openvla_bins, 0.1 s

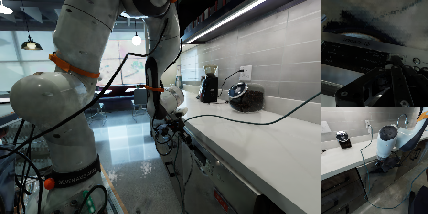R 157 207 753, 54 84 6, -18 5 98, 0. Camera 278, -5 -98 -21

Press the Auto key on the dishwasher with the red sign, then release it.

128 128 128 128 128 128 0
